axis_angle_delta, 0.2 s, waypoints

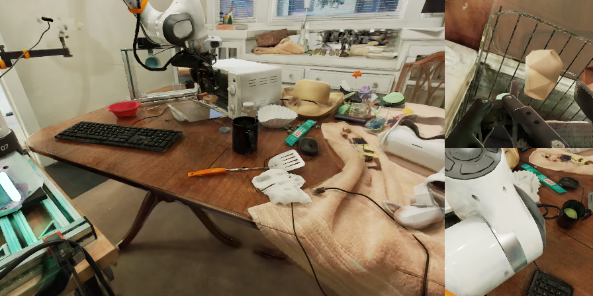R 690 14 112, 26 1 -97, -6 100 -1, 61. Camera 12 -657 353, 66 59 -47, 66 -75 -2

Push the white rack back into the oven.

position: -4.4 4.6 0.8; rotation: 0.13 0.98 0.16 1.5; gripper: 6.1
